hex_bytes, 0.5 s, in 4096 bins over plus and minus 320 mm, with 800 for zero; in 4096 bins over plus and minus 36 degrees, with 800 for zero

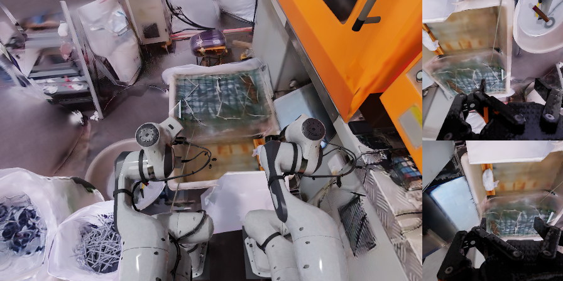R 281 831 541, -1 89 47, -100 0 -1, 87. L -201 815 535, -2 87 50, -100 -2 1, 88. Camera 1520, -2 83 55, 100 3 0

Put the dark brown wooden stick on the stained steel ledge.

80080080080080080000078388585A7C488B716006
